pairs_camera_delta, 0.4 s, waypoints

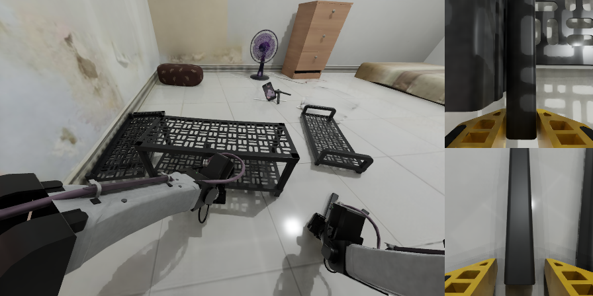R 363 276 510, 46 19 87, 75 45 -49, 40. L -38 165 535, 1 30 95, 100 6 -3, 22. Camera 547, 3 -76 -65

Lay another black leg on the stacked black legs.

R: position x=+0 y=+0 z=+0 rotation rx=+0.1 ry=+0.0 rz=+0.0 grip=-40 | L: position x=+1 y=+0 z=+0 rotation rx=+0.0 ry=+0.2 rz=-0.1 grip=+25
